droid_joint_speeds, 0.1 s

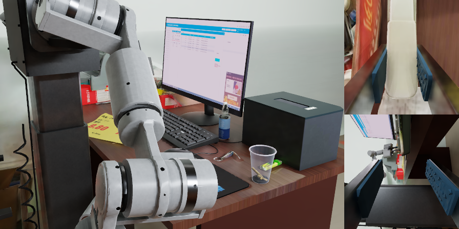R joints -112 35 17 -74 28 -80 75, 67 -304 10, 60 80 1, 1 0 -100, 45. L joints -128 -57 116 -78 -65 94 67, 487 455 50, 2 -40 -92, -100 -9 2, 24. Camera -190 -1016 460, 47 83 -30, 87 -49 -1

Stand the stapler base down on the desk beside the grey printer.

[0.00, 0.00, 0.00, 0.00, 0.00, 0.00, 0.00, 0.52, -0.15, 0.13, 0.09, -0.24, -0.12, 0.36, 0.05, 1.00]
